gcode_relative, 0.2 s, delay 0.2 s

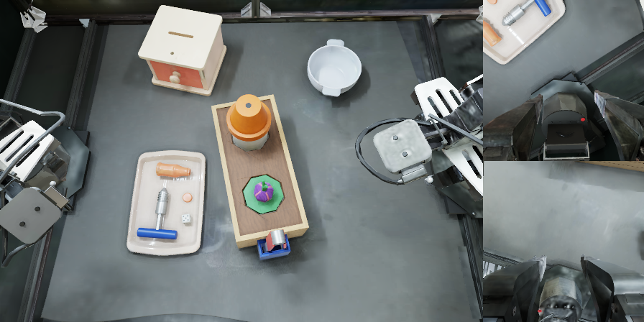R -70 -241 232, -1 4 -100, 94 33 0, 39. L -115 315 221, -1 0 -100, -81 59 0, 57. Camera -249 1 696, 37 4 -93, 2 -100 -4

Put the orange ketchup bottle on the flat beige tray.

T1 G91 G1 X-0.1 Y-0.9 Z-0.3 A0.0 B0.0 C0.0 S39.3
T2 G91 G1 X0.0 Y0.0 Z0.0 A0.0 B0.0 C0.0 S58.0
